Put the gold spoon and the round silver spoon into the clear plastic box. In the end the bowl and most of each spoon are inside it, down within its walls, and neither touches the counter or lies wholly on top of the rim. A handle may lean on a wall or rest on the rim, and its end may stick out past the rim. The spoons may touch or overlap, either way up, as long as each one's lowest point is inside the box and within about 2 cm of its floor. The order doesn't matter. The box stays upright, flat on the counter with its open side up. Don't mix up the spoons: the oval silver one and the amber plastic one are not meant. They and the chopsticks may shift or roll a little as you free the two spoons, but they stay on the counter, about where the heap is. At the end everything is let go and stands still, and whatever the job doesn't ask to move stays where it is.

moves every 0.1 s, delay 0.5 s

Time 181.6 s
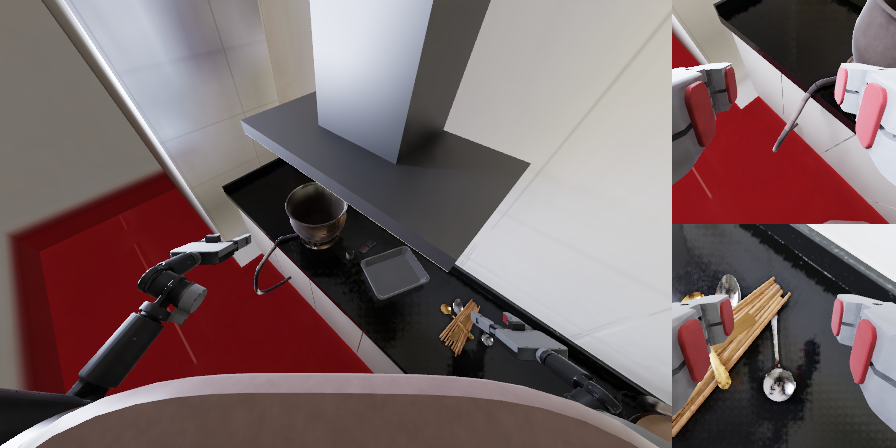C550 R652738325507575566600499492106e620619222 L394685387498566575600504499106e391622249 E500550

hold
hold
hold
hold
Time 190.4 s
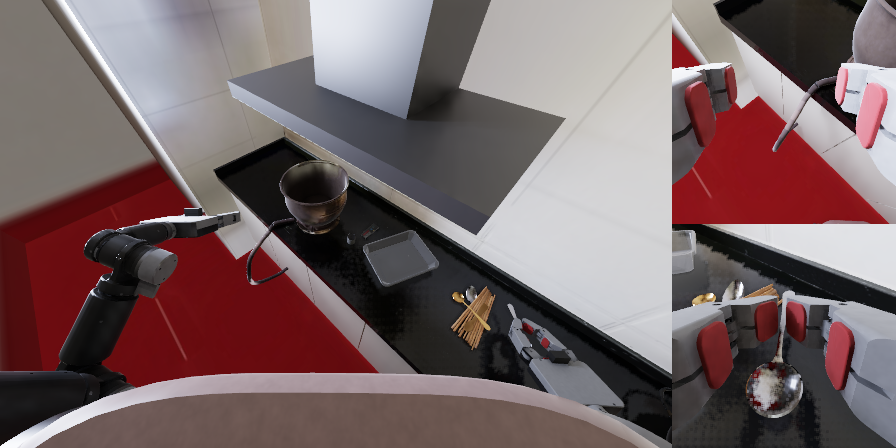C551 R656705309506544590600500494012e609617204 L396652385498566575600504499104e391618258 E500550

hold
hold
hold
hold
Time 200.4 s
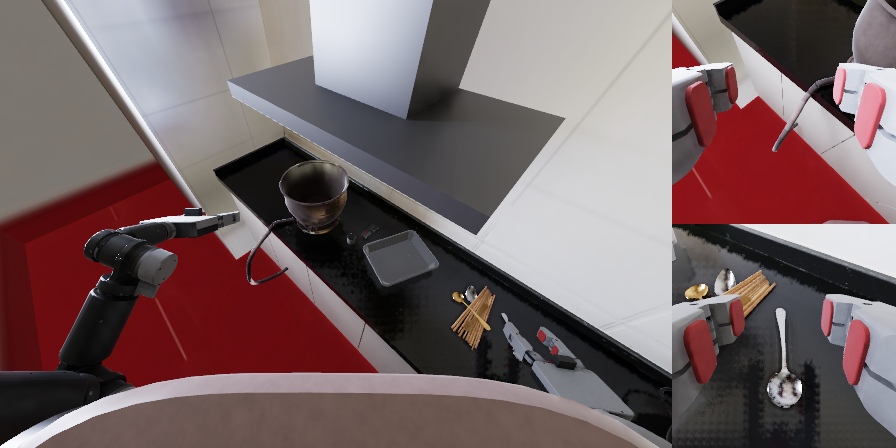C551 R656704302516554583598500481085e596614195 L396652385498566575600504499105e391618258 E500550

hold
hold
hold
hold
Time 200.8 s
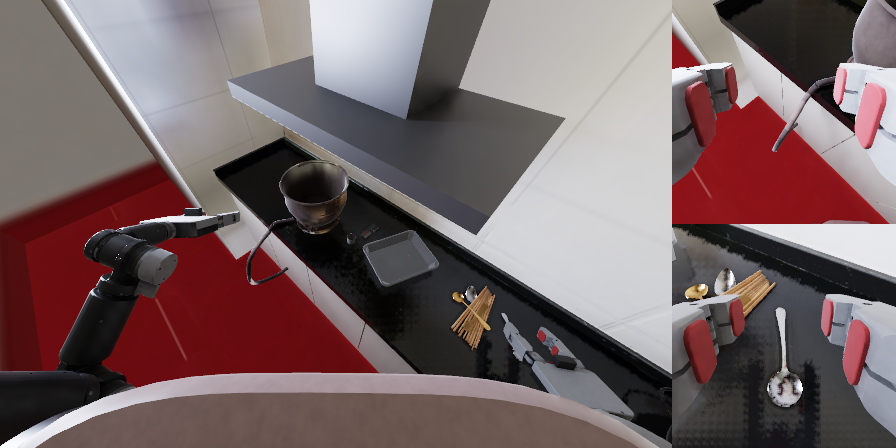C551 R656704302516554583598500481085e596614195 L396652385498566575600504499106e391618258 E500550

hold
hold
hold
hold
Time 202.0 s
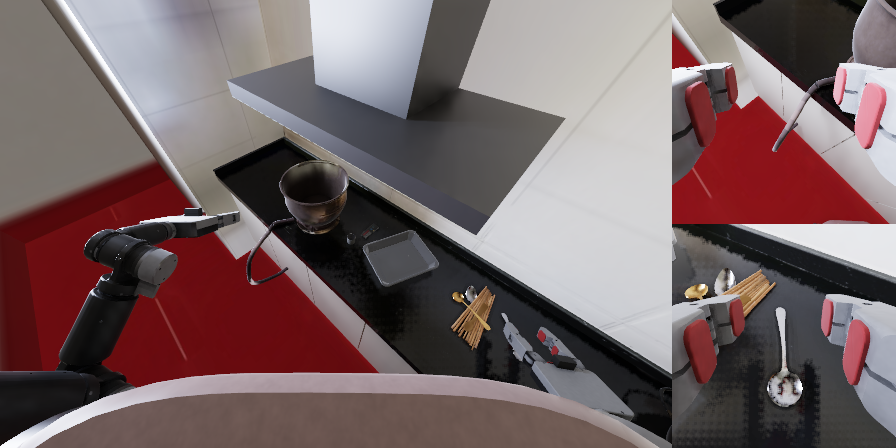C551 R656704302516554583598500481085e596613195 L396652385498566575600504499105e391618258 E500550

hold
hold
hold
R499506500502501499460
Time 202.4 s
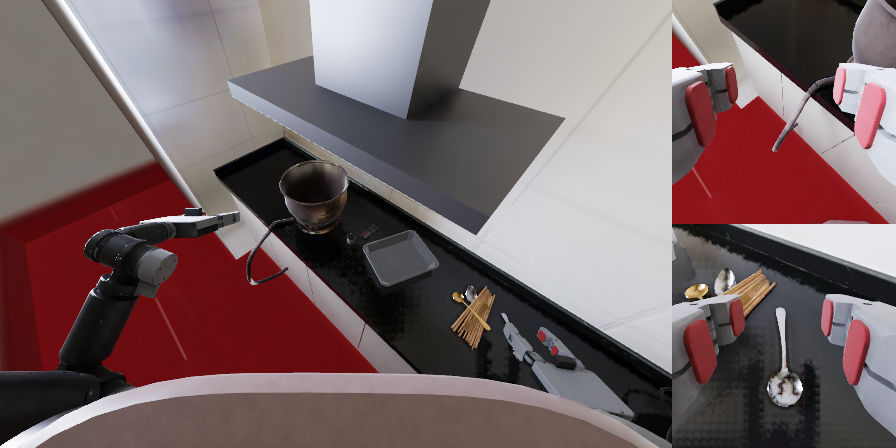C551 R656704302516554583598500481085e596613195 L396652385498566575600504499105e391618258 E500550

R500510501504502499460
R500512501505502499486
R500512501505502499483
R500512501505502500500
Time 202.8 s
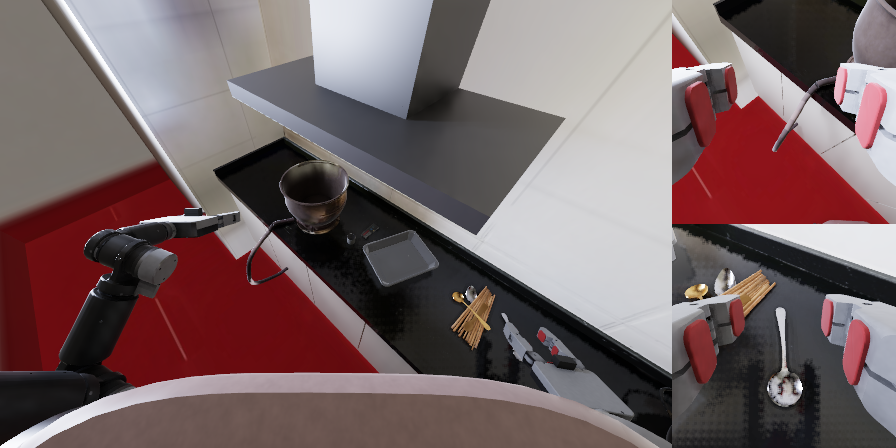C551 R656704302516554583598500481085e595614196 L396652385498566575600504499104e391618258 E500550

R501512501505502499507
R501512500503501500500
R500512500
R501511500
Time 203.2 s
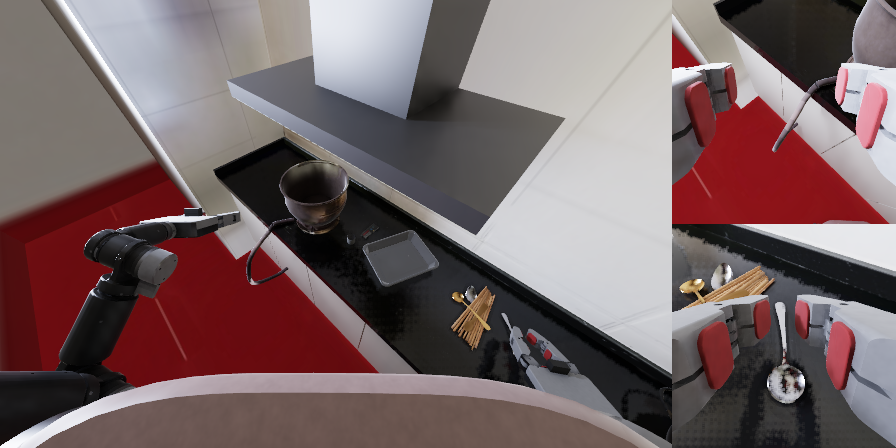C551 R655709301518549585598499480027e595616201 L396652385498566575600504499105e391618258 E500550

R500511501
R501509501e507504515
R500507501e506503514
R501505501
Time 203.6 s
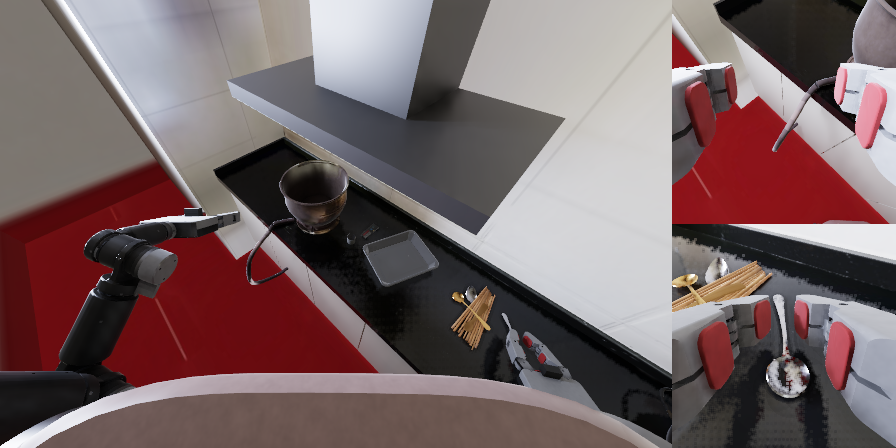C551 R656714301520545587597499478030e599619208 L396652385498566575600504499106e391618258 E500550

R501506500
R501504500
hold
R500500500500500499483
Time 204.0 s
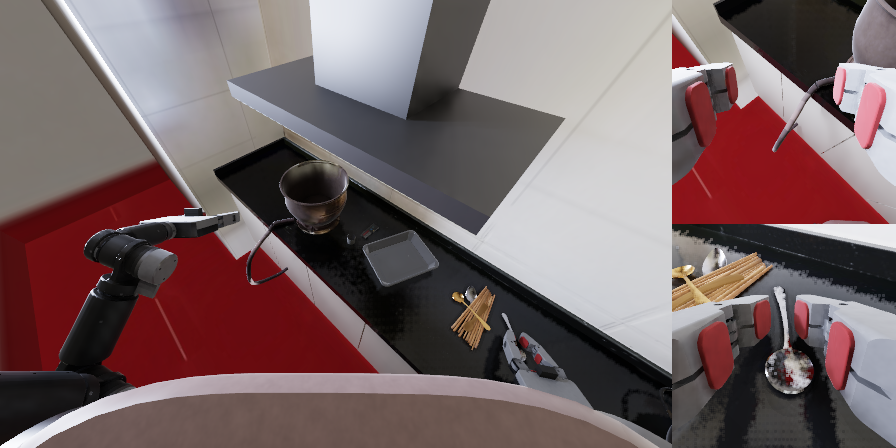C550 R655718301520545587598500478030e603621213 L396652385498566575600504499105e391618258 E500550

R500500500500500499483
hold
hold
hold
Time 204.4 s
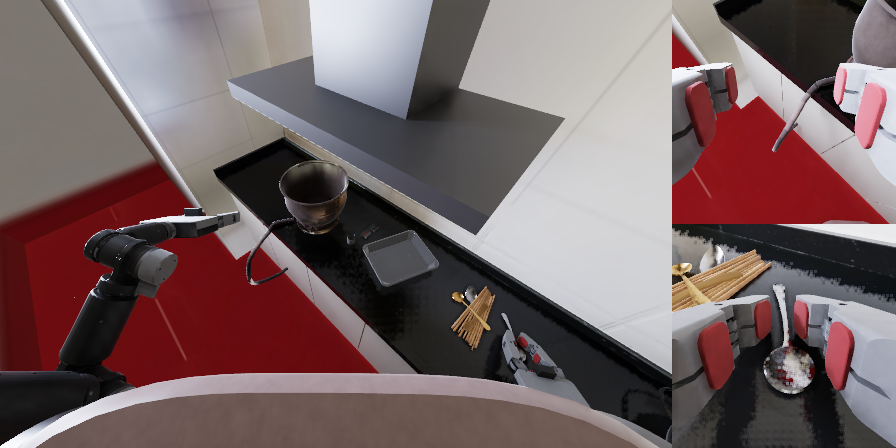C550 R656719302520544587598500478029e605621216 L396652385498566575600504499105e391618258 E500550

hold
hold
hold
hold
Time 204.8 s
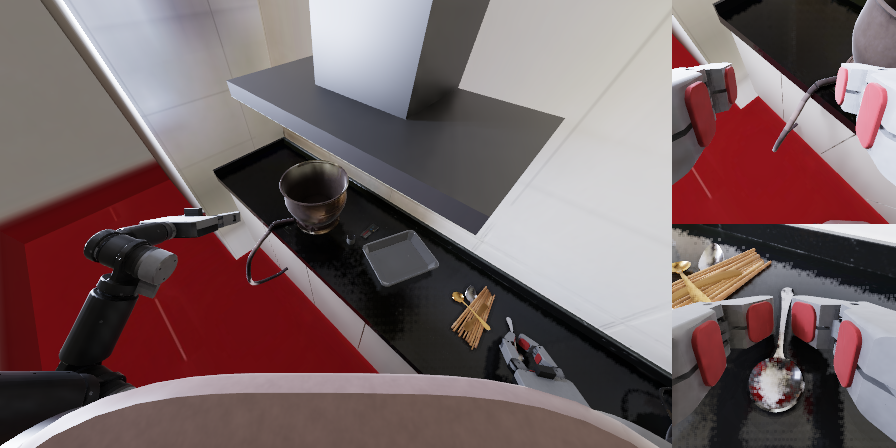C550 R656719302520545587598499478012e605621216 L396652385498566575600504499105e391618258 E500550

hold
hold
hold
hold
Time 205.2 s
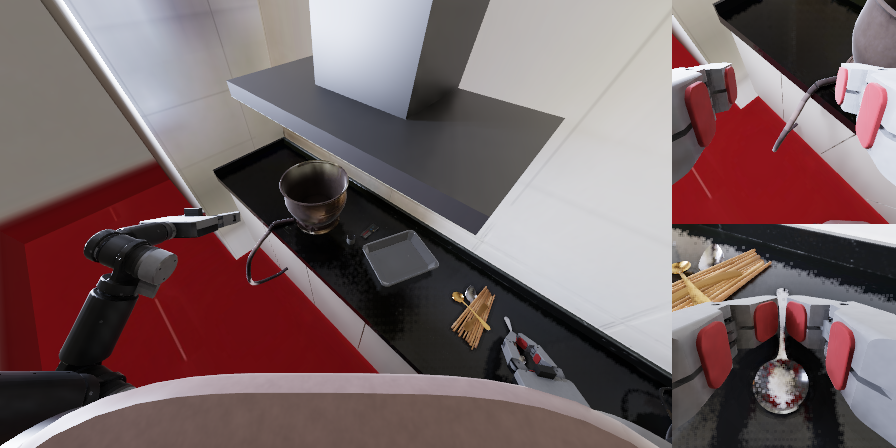C550 R656719302520545587598499478011e605621216 L396652385498566575600504499105e391618258 E500550

hold
hold
hold
hold
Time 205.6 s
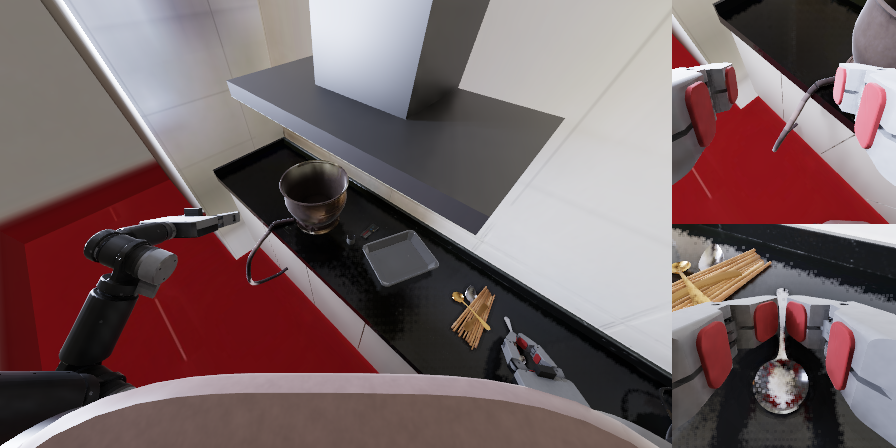C550 R656719302520545587598499478011e605621216 L396652385498566575600504499105e391618258 E500550

hold
hold
hold
hold
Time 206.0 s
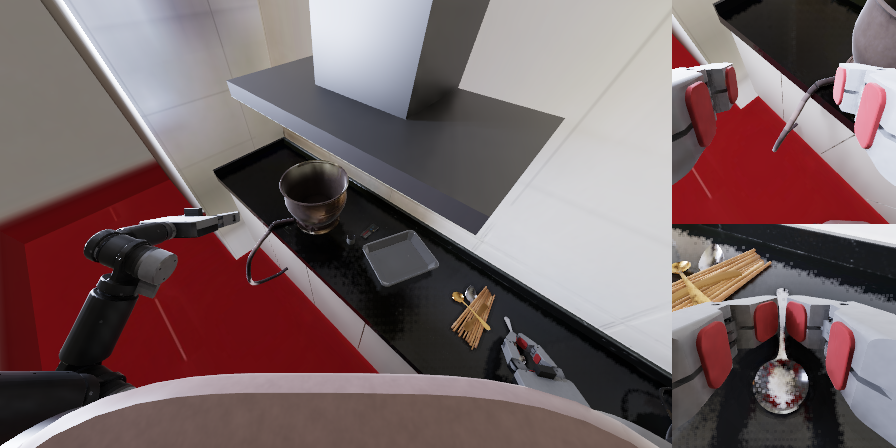C550 R656719302520545587598499478011e605621216 L396652385498566575600504499105e391618258 E500550

R500498500
R500495500
R500492499
R500490499
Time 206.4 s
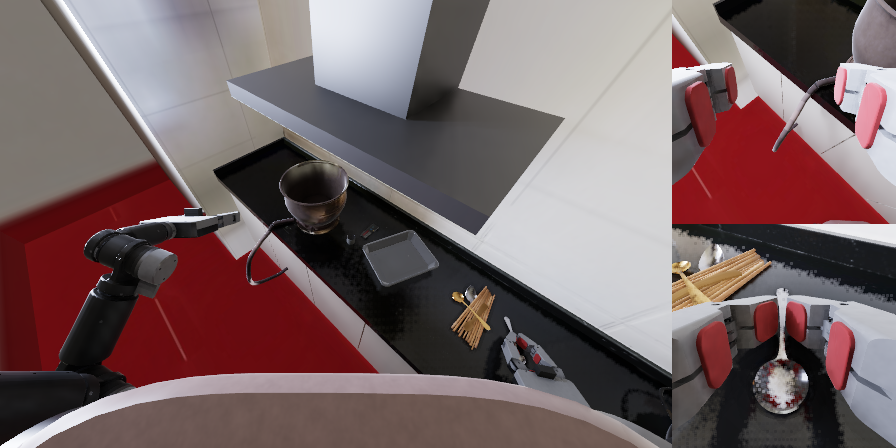C550 R656719302520545587598499478011e605621216 L396652385498566575600504499105e391618258 E500550

R500489499
R500488499
R500488499
R499489500
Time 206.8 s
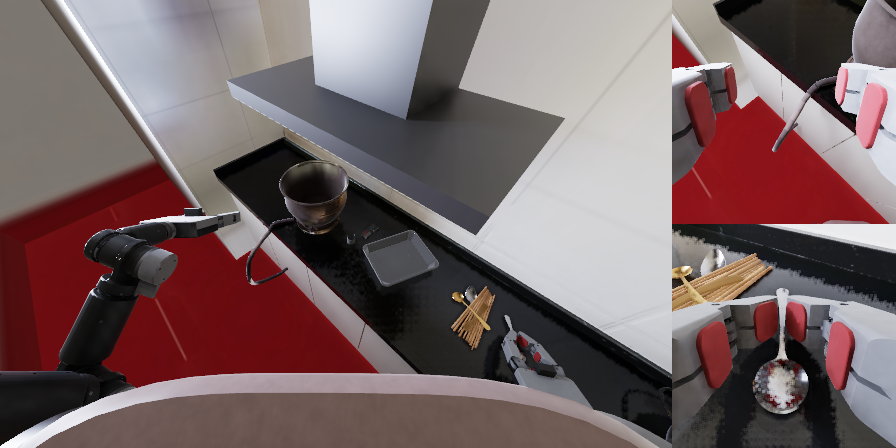C550 R656717302520544588598499478011e602621214 L396652385498566575600504499104e391618258 E500550

R499489500
R500489499
R500489499
R500488500
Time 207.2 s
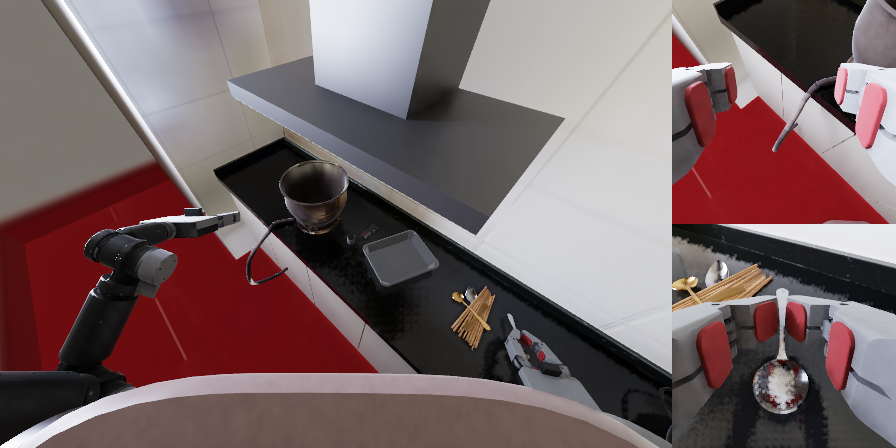C551 R656712302520544588598499478011e597620210 L396652385498566575600504499105e391618258 E500550

R500488500
R500489499e492498498
R500494499e495500501
hold
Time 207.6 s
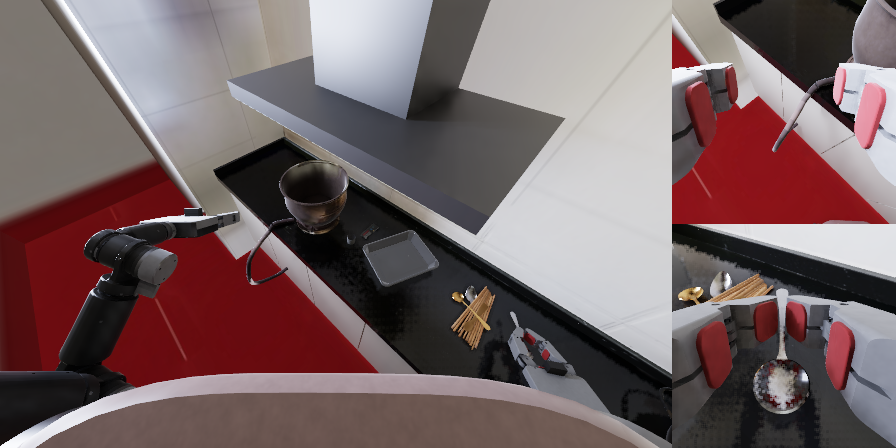C551 R656707302520544588598499478011e594618207 L396652385498566575600504499105e391618258 E500550

hold
hold
hold
hold
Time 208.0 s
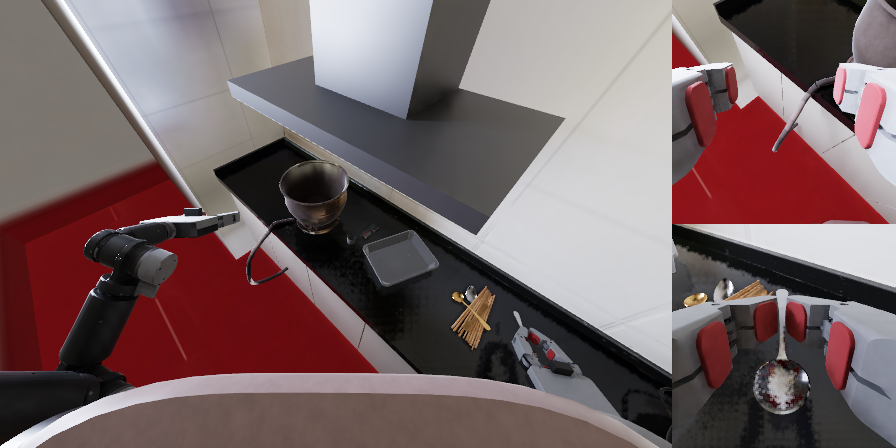C551 R656703301520545587598499478011e591617204 L396652385498566575600504499105e391618258 E500550

hold
hold
hold
hold
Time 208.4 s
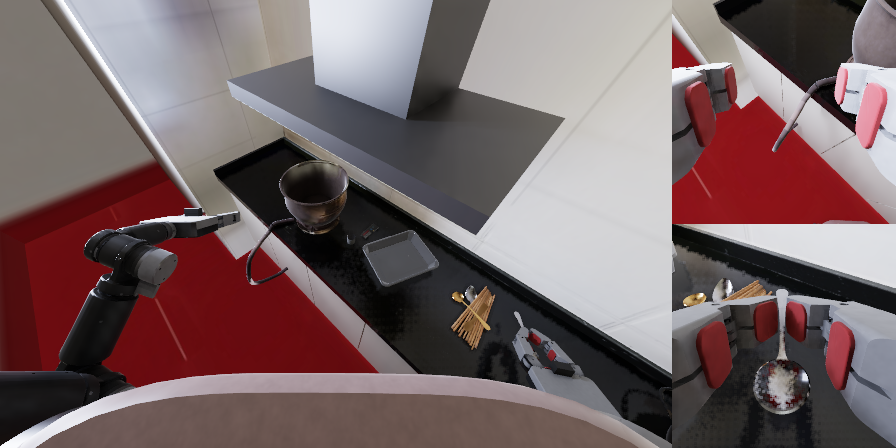C551 R656703301520545587598498478011e590617205 L396652385498566575600504499105e391618258 E500550

hold
hold
hold
hold
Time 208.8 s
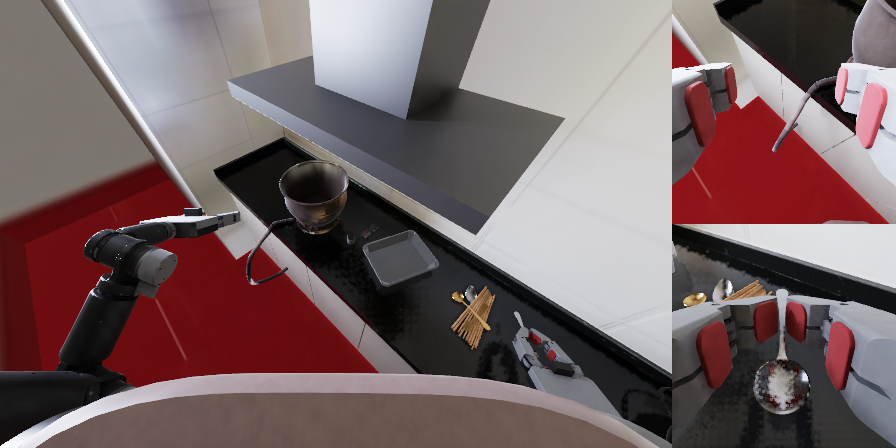C551 R656703301520545587598499478011e590617205 L396652385498566575600504499105e391618258 E500550

hold
hold
hold
hold
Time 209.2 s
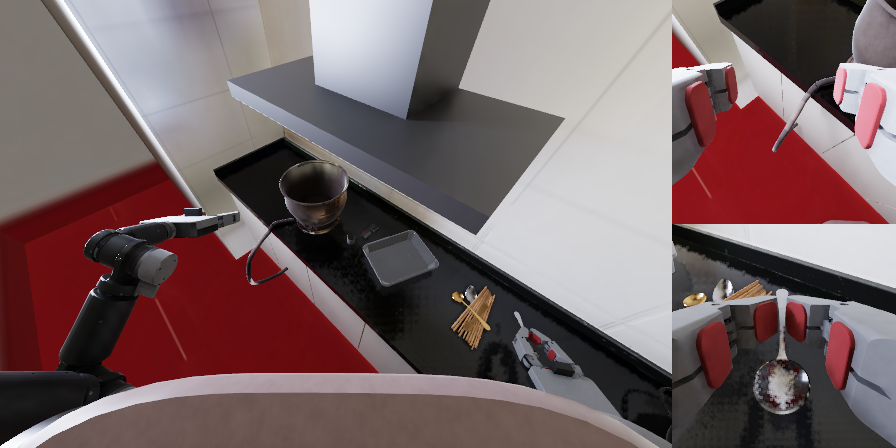C551 R656703301520545587598499478011e590617205 L396652385498566575600504499105e391618258 E500550

hold
hold
hold
hold
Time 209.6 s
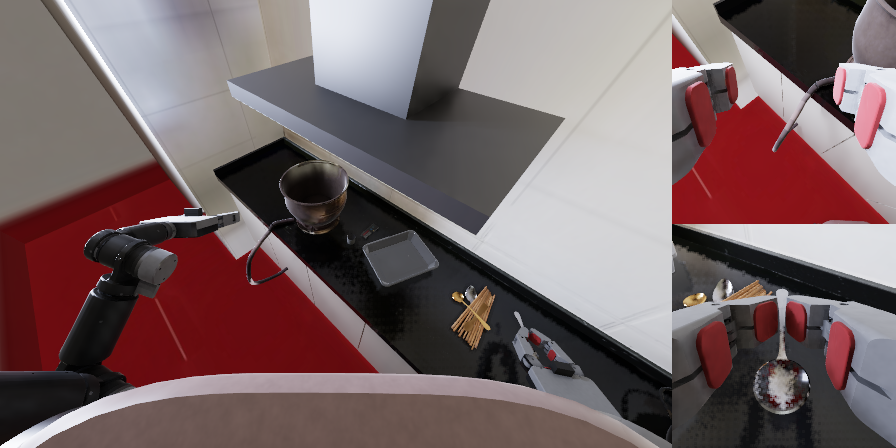C551 R656703301520545587598499478011e590617205 L396652385498566575600504499105e391618258 E500550

hold
R495501506501499501500e501501502
R481503522501496503500e503504508
R462504544502491506500e506507517
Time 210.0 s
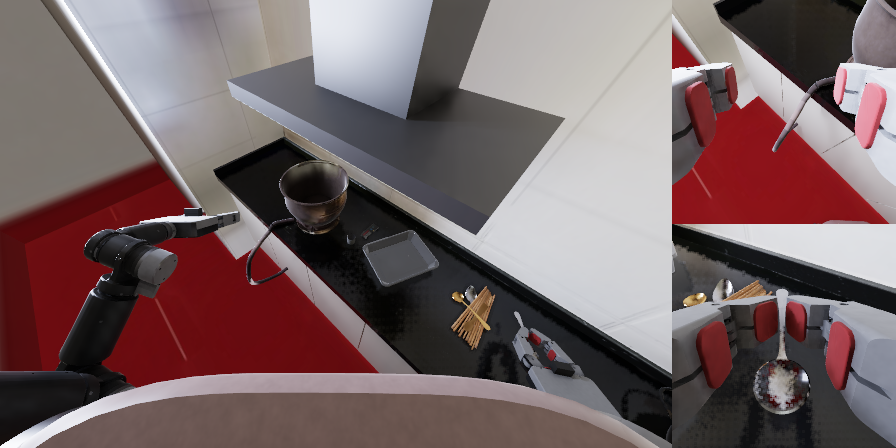C551 R656703301520545587598499478011e590617205 L396652385498566575600504499105e391618258 E500550

R444502561503486507500e510510525
R428497575504482508500e512510533
R416492581504479508500e514510540
R407486581504476506500e515508546
R404480575503474504500e515504550
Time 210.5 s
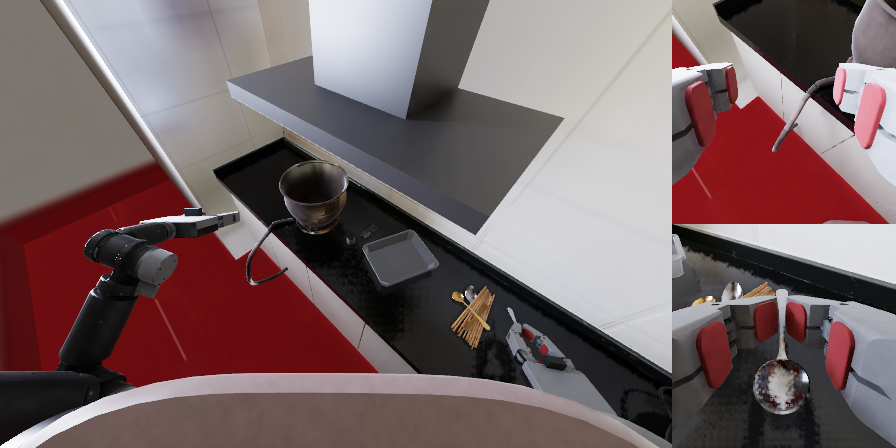C551 R648704311513544589599504484011e592619209 L396652385498566575600504499106e391618258 E500550

R406476565502473502500e516499553
R413475554501473498500e516495553
R424478543500475495500e515490551
R438482532499477492500e514486549
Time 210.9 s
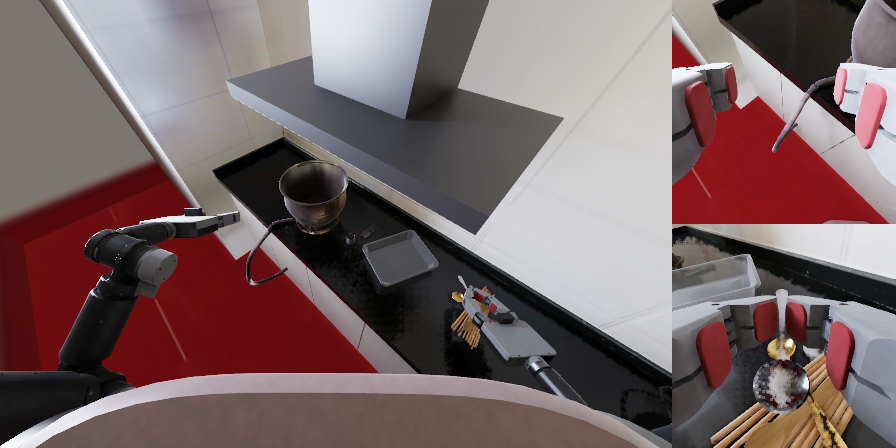C550 R618702340484540590598514511011e596622222 L396652385498566575600504499105e391618258 E500550

R453486523498479490500e514483545
R468489518499482489500e513481540
R482493514499486488500e511482533
R491496510499490489500e508484525
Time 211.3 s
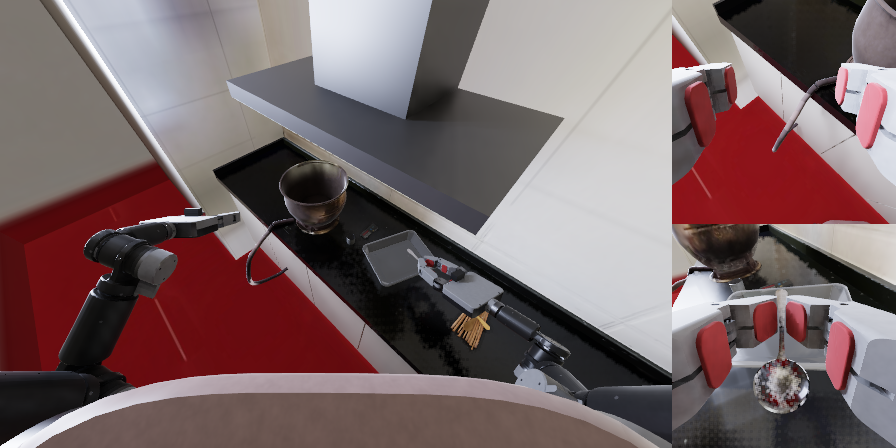C550 R579693366450539578586515548011e603621244 L396652385498566575600504499105e391618257 E500550

R497498507500493492500e506487519
R500498504500496496500e504491512
R501499502e502496506
hold
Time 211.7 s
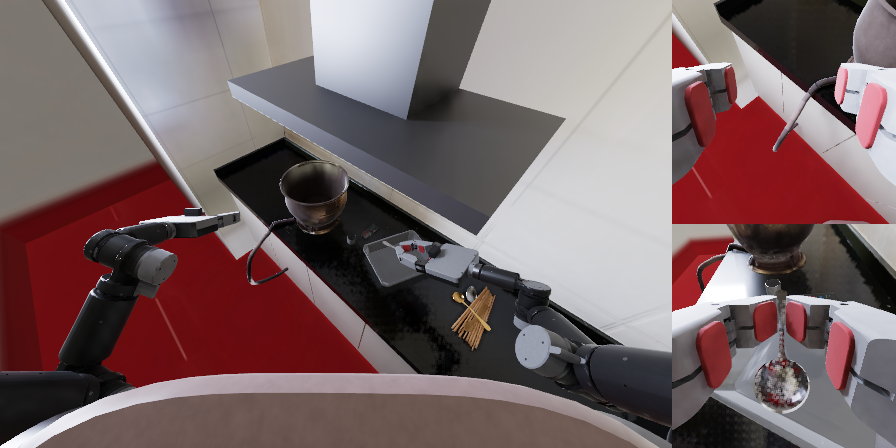C550 R560689375437549560571505571011e609614261 L396652385498566575600504499105e391618258 E500550

hold
hold
hold
hold
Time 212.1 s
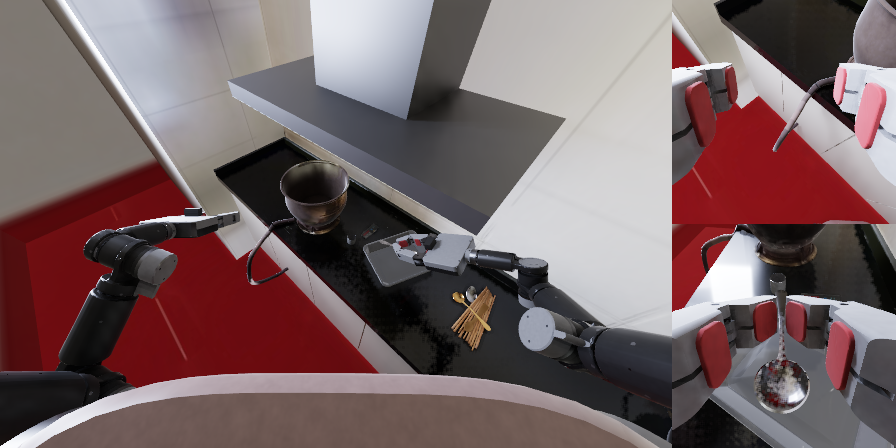C550 R559688377436556553564500577011e611609268 L396652385498566575600504499106e391618258 E500550

hold
hold
hold
hold
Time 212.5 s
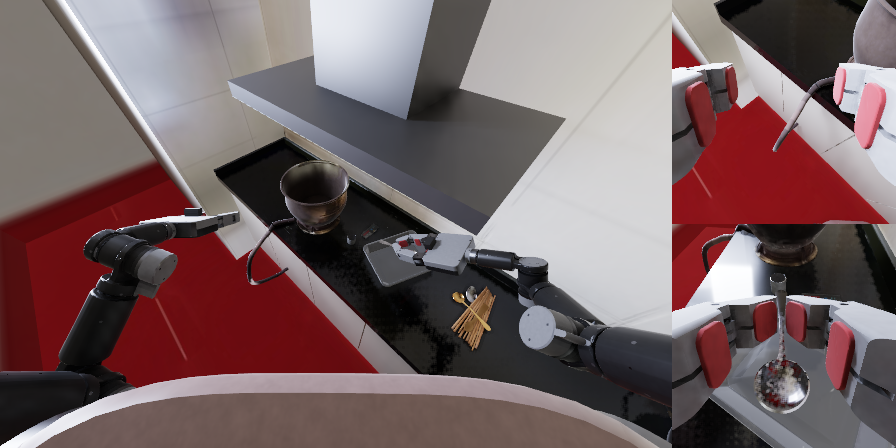C550 R559688377436556553564500577011e611609269 L396652385498566575600504499105e391618258 E500550

hold
hold
hold
hold
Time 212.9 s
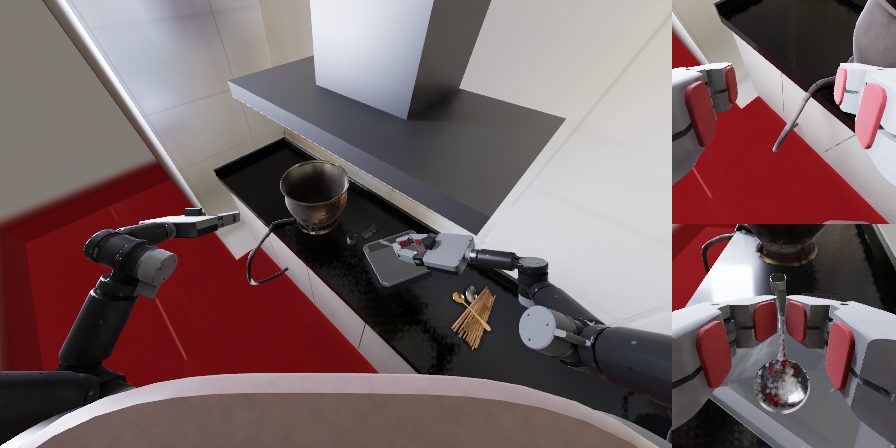C550 R559688377436556553564500577011e611609269 L396652385498566575600504499105e391618258 E500550

hold
hold
hold
hold
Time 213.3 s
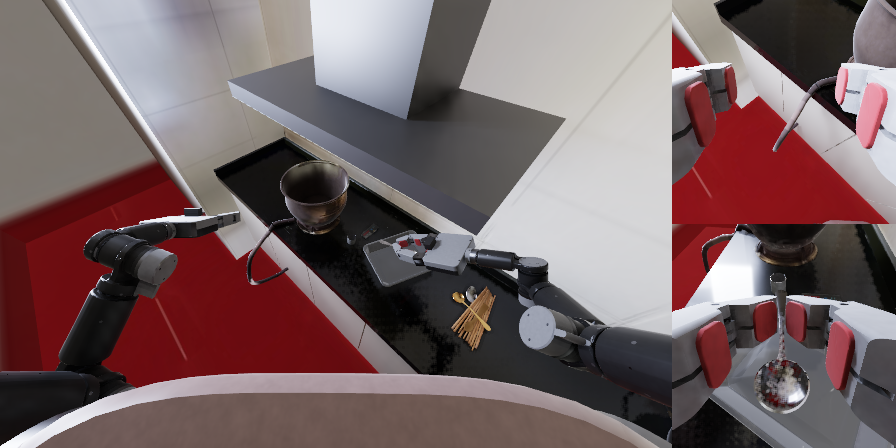C550 R559688377436556553564500577011e611609269 L396652385498566575600504499105e391618258 E500550

hold
hold
hold
hold
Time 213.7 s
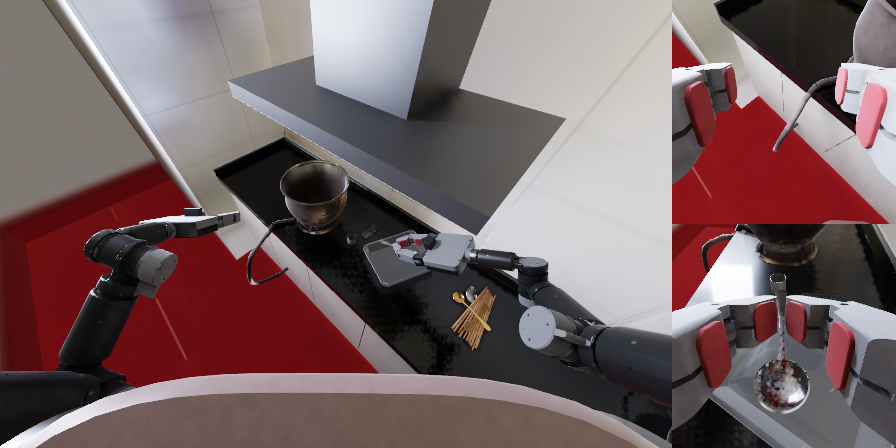C550 R559688377436556553564500577011e611609269 L396652385498566575600504499105e391618258 E500550

hold
hold
hold
hold
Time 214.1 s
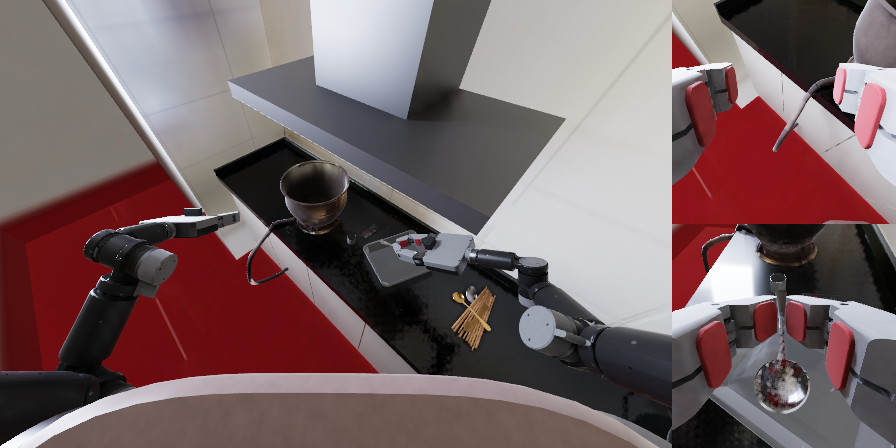C550 R559688377436556553564500577011e611609269 L396652385498566575600504499105e391618258 E500550

hold
hold
hold
hold
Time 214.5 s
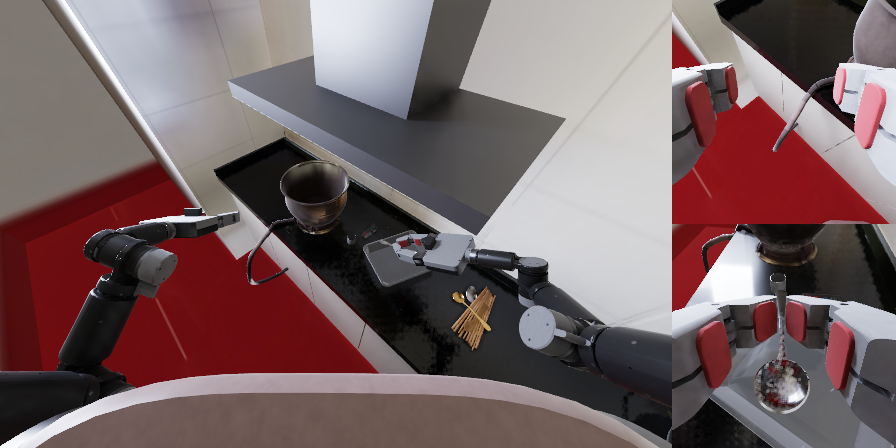C550 R559688377436556553564500577011e611609269 L396652385498566575600504499105e391618258 E500550

hold
hold
hold
hold
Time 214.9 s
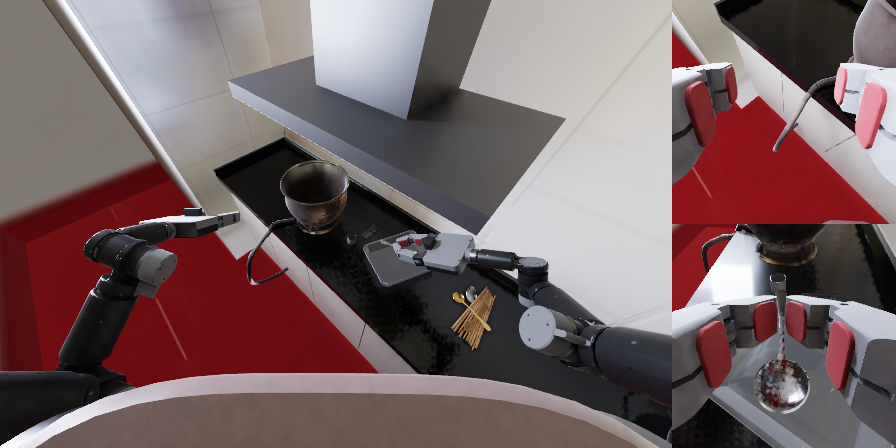C550 R559688377436556553564500577011e611609269 L396652385498566575600504499105e391618258 E500550

hold
hold
hold
R500506500
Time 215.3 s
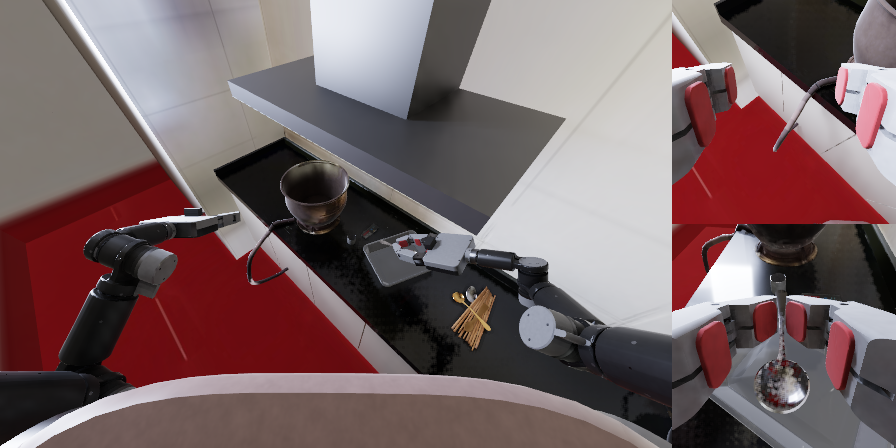C550 R559688377436556553564500577011e611609269 L396652385498566575600504499105e391618258 E500550

R499511500
R499513500
R500513500
R500513500
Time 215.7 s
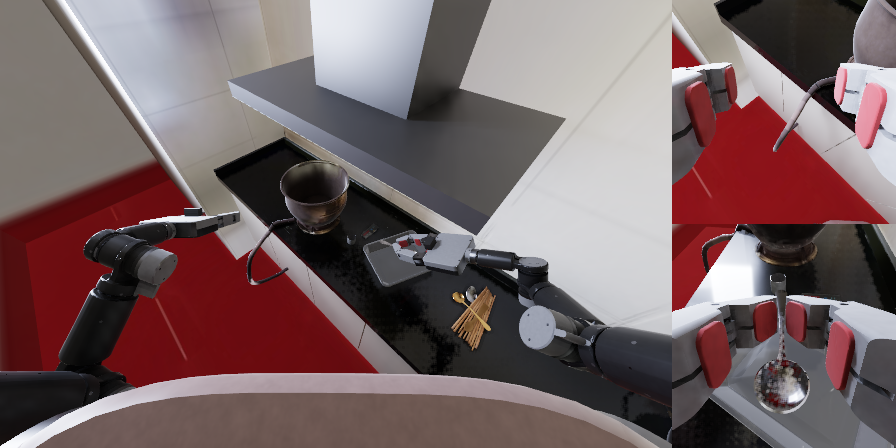C550 R559688377436556553564500577011e611609269 L396652385498566575600504499106e391618258 E500550

R500512500
R500512500
R500513500
R500515500
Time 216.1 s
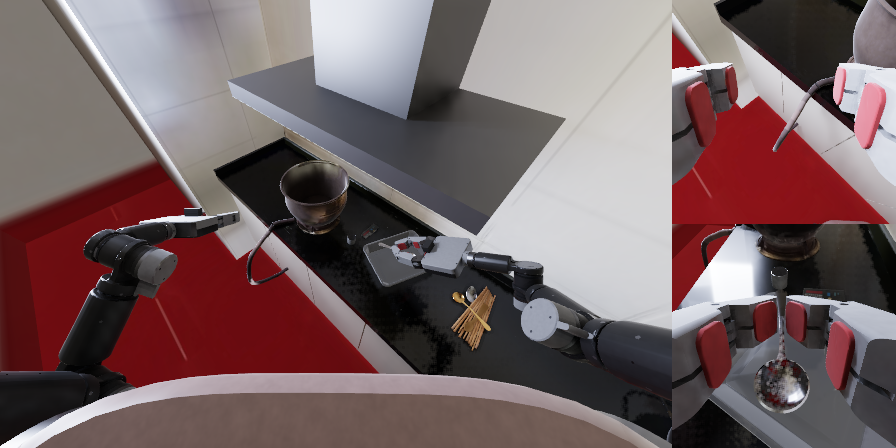C550 R558693377436556553564499577011e612606272 L396652385498566575600504499106e391618258 E500550

R500514499
R500515501500499499500 L500498501
R500514500 L500497500
R500515501 L500498501
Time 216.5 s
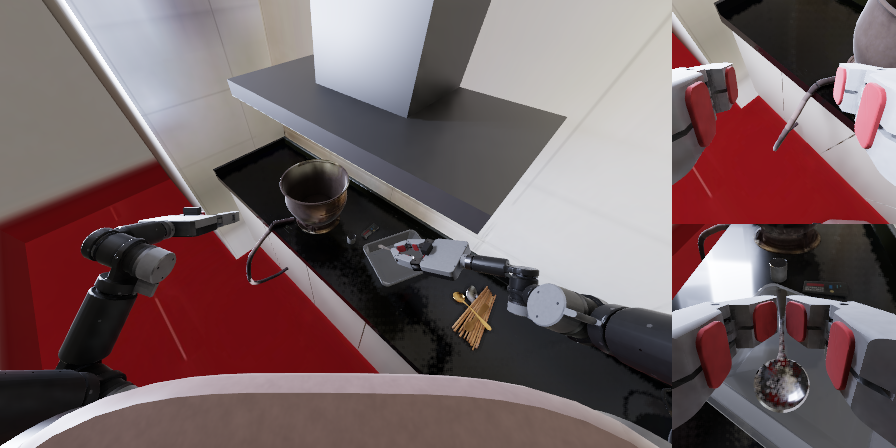C550 R559697377437556554564500577011e614602276 L396651385498566575600504499105e390618258 E500550

R500515498 L500496499
R500516500 L501496500
R500515499 L500496499e500508513
R500515500 L500496501
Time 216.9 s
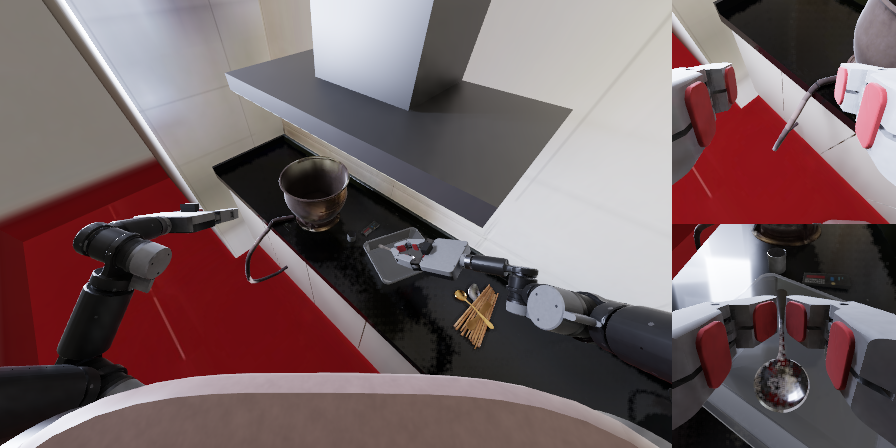C550 R557697378437556554565499576011e612600278 L394647387498566575600504499105e388617263 E500550

R499514499 L500495500
R500513500 L500496500
R500510499 L500495499
R500509500 L501496500
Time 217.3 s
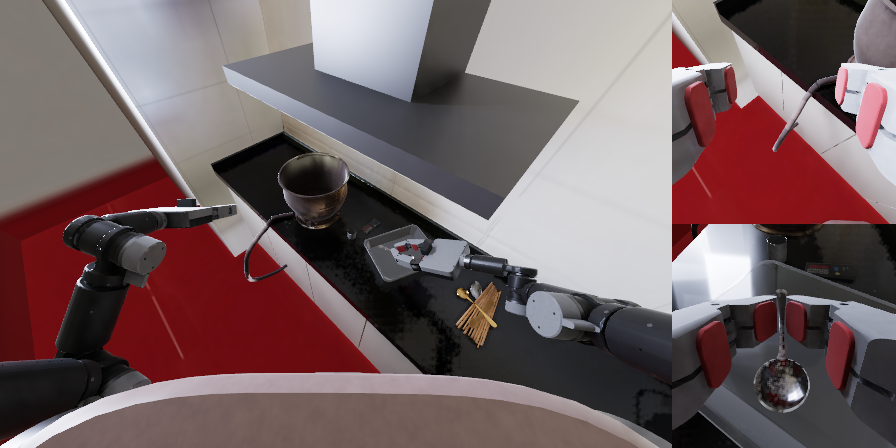C550 R561698377437556554565499576011e615600277 L397643385499566575600504498105e391616264 E500550

R500507499 L500496500
R499505498 L500496500
R500502500 L500497500
R500500500500500500519 L500498499
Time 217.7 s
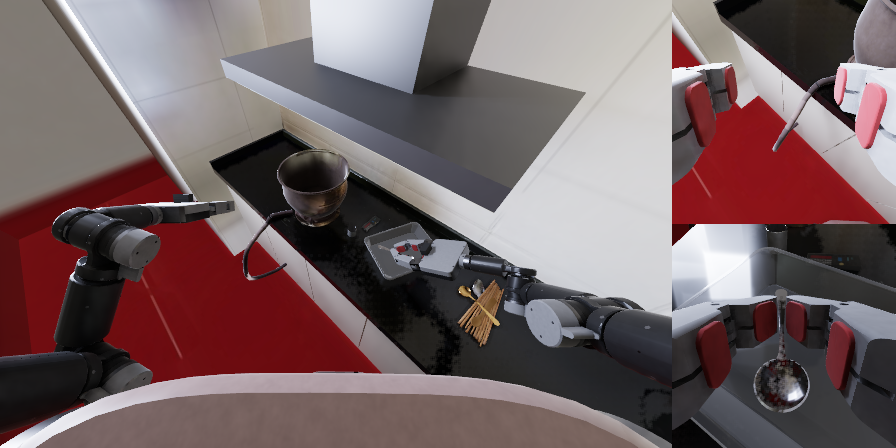C551 R561701378437556553564499577011e617603280 L398642385498566575600504499106e393617267 E500550

R500501500500500500519 L500498500
R500502500499500500506
hold
R500498500
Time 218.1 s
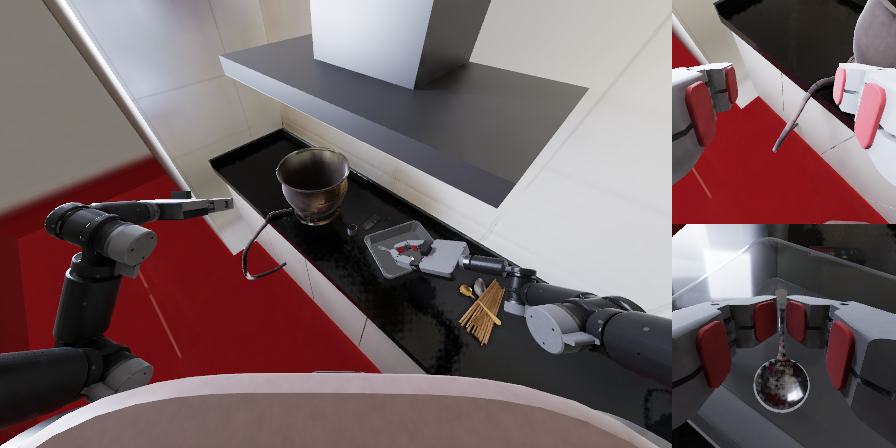C550 R556698381436557552562499578011e613600283 L393635387497566575600504500105e389612270 E500550

R500496500
R501492501
R501489501
R500486500
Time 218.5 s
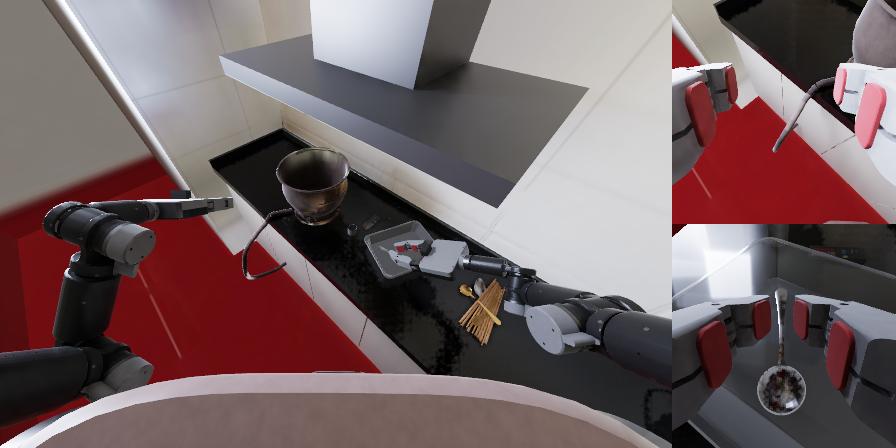C550 R555698381436557552563499578028e613600284 L393635387497566575600504500105e389612270 E500550

R500487501
R500486500500501500540
R501487501500501500540e501492498 L500503500
R499484503500501501531e498496490 L500503500e500490486
